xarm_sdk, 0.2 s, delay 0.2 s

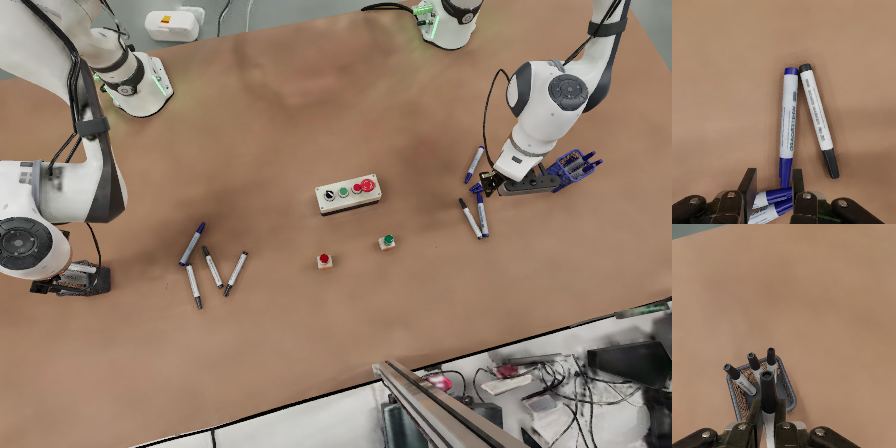R 561 -659 215, -20 -51 -84, -93 37 -1, 13. L 608 406 92, 17 0 -99, -14 -99 -2, 30. Camera 827 -93 951, -26 7 -96, 24 97 0
right.set_servo_cartesian([561.4, -658.5, 214.6, -179.4, -33.4, -112.3])
right.set_gripper_position(131)
left.set_servo_cartesian([608.3, 406.3, 92.1, -178.8, -9.5, -8.5])
left.set_gripper_position(292)

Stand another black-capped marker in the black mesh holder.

right.set_servo_cartesian([557.3, -669.3, 216.0, -175.3, -33.6, -118.5])
right.set_gripper_position(0)
left.set_servo_cartesian([609.4, 400.3, 86.4, -180.1, -9.6, -11.2])
left.set_gripper_position(295)
